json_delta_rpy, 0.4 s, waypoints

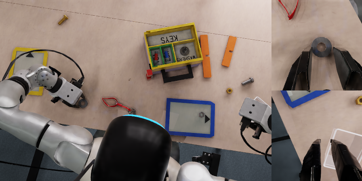R 215 -287 99, 3 26 -97, 99 -16 -1, 15. L 126 218 15, -17 -61 -78, -97 24 2, 29. Camera 56 7 920, 17 6 -98, 30 -95 0

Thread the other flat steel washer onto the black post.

{"right": {"position": {"x": -0.1, "y": 0.2, "z": -0.1}, "rotation": {"roll": 0.0, "pitch": 0.0, "yaw": 0.1}}, "left": {"position": {"x": -2.9, "y": -2.1, "z": 1.4}, "rotation": {"roll": -0.6, "pitch": 0.0, "yaw": 0.0}, "grip": 0.54}}
